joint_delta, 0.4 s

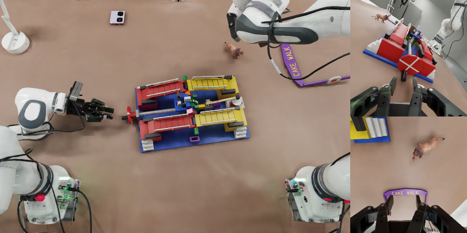R joints 15 20 15 -104 -34 109 -51, 570 -337 197, 7 -48 -88, 99 14 1, 52. L joints 96 81 -51 -161 39 155 62, 282 302 61, -8 -93 -35, -85 -12 52, 38. Camera -94 15 1027, 35 1 -94, 1 -100 -1

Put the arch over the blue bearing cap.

R479552471544462514461493 L500500500500500500500499
